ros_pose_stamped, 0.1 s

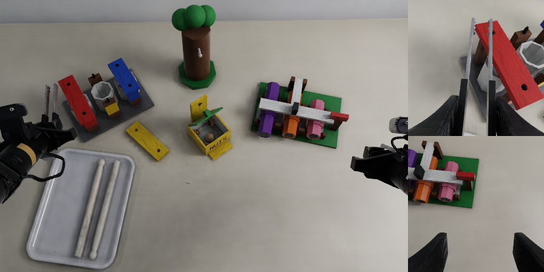R 248 -331 220, 63 -6 -78, -11 -99 -2, 58. L 355 338 123, 76 -2 -65, 11 -98 16, 31. Camera -2 1 856, 41 0 -91, 0 -100 0
right_pose: {position: {x: 0.2480, y: -0.3315, z: 0.2198}, orientation: {x: 0.941, y: -0.055, z: 0.335, w: 0.011}}
right_gripper: {position: 0.0576}
left_pose: {position: {x: 0.3552, y: 0.3379, z: 0.1229}, orientation: {x: 0.903, y: 0.086, z: 0.418, w: 0.049}}
left_gripper: {position: 0.0311}

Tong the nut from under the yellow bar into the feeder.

right_pose: {position: {x: 0.2479, y: -0.3317, z: 0.2198}, orientation: {x: 0.941, y: -0.055, z: 0.334, w: 0.011}}
right_gripper: {position: 0.0581}
left_pose: {position: {x: 0.3232, y: 0.3498, z: 0.1108}, orientation: {x: 0.908, y: 0.013, z: 0.418, w: 0.033}}
left_gripper: {position: 0.0296}
